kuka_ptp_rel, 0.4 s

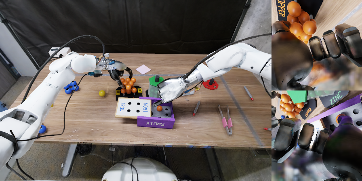R joints -5 -56 -63 -99 -103 57 -39, 461 -89 90, 35 20 -91, 26 -96 -11, 38, tips -24 -137 242, -22 -187 243, -3 -138 146, 20 -138 142, 36 -148 131. L joints 28 27 21 -74 44 -33 -37, 595 88 93, -13 -30 -95, 92 -40 0, 56, tips -34 135 232, -36 204 233, -6 148 137, 11 154 131, 27 162 117. Camera 30 23 631, 68 1 -73, 1 -100 -1

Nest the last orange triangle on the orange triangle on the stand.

R: GRIP(40.2)
L: PTP_REL {A1 0.05, A2 -0.31, A3 0.14, A4 1.10, A5 0.24, A6 -0.11, A7 0.77}
L: GRIP(41.9)
